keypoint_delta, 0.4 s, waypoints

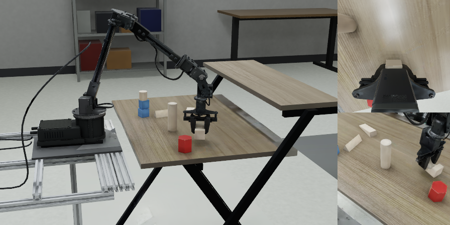R 94 455 1269, 0 100 0, 100 0 -8, 30. Camera 494, 0 30 95, 100 0 0

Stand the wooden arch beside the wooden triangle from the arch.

R500495574532501506468500495
